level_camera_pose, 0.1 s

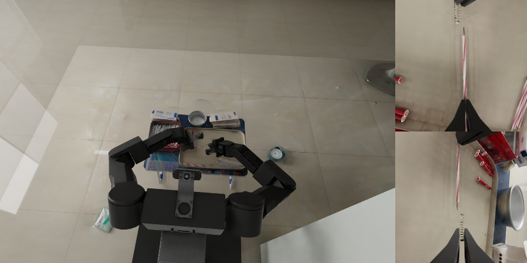R 89 1197 644, -61 62 50, -14 -70 70, 5. L -22 1194 625, 34 94 6, 18 0 -98, 1. Camera 1248, 1 85 52, 100 -1 0
R522799411439562550486430570005 L495799406534594506518500402001

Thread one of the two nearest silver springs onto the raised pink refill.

R522799411439561551487429569000 L495799406534594506518500402000
